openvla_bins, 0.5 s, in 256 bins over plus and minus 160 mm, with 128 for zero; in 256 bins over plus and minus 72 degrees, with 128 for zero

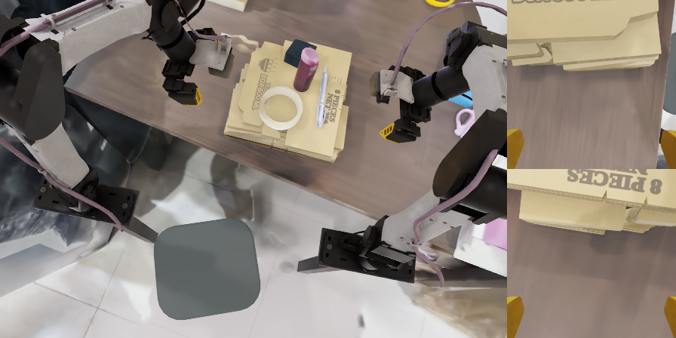R 280 -124 838, -50 22 84, 7 -96 29, 94. L -103 -191 833, 36 39 85, -27 92 -30, 94. Camera 867, 6 -28 -96

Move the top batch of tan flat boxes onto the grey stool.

105 112 157 127 138 137 255 159 103 160 130 122 128 255
